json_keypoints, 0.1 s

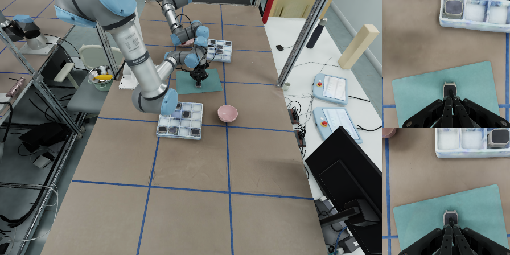R 413 -64 31, 0 0 -100, -100 2 0, 0. L 418 44 32, 0 0 -100, 100 -1 0, 1. Camera 408 -1126 995, -2 57 -82, 100 6 2
{"right": {"points": [412.9, -63.7, 150.9, 422.9, -64.2, 30.9, 402.9, -63.8, 30.9]}, "left": {"points": [418.2, 44.3, 152.1, 428.8, 44.3, 32.1, 408.1, 44.5, 32.1]}}

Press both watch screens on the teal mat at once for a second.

{"right": {"points": [412.0, -65.5, 154.6, 422.0, -66.0, 34.6, 402.0, -65.5, 34.6]}, "left": {"points": [417.5, 44.4, 152.3, 427.9, 44.3, 32.3, 407.6, 44.4, 32.2]}}
